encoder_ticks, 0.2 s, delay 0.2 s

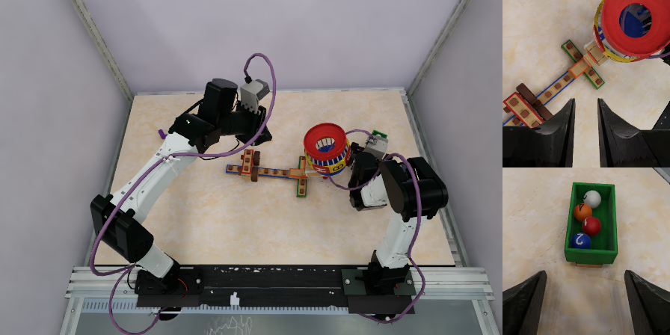R joints 7 109 28 65 33 7, 412 -344 36, 86 -44 -25, -45 -89 3, 80. L joints -33 91 92 -35 22 -5, 335 15 286, 44 -74 -51, -72 -63 29, 22. Camera -157 25 959, 50 4 -87, 1 -100 -4
2130,3287,2369,2784,2428,2130,80,1672,3078,3090,1651,2301,1992,22

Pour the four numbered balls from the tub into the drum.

2123,3310,2386,2820,2447,2139,81,1673,3081,3094,1653,2300,1992,22
